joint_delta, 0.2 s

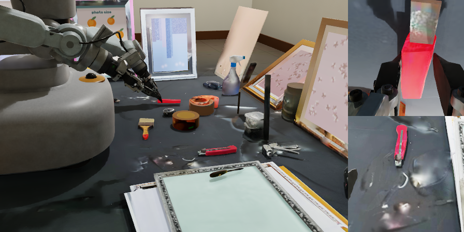R joints -110 73 28 124 12 -16 5, 302 -224 269, 81 9 -59, 11 -99 1, 92. L joints 60 -85 -56 -67 -152 -25 -39, 422 374 29, 52 -10 -85, 18 98 -1, 25. Camera 158 -1218 600, 19 91 -38, 98 -20 0

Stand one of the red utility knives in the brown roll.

L517497503436504462479475
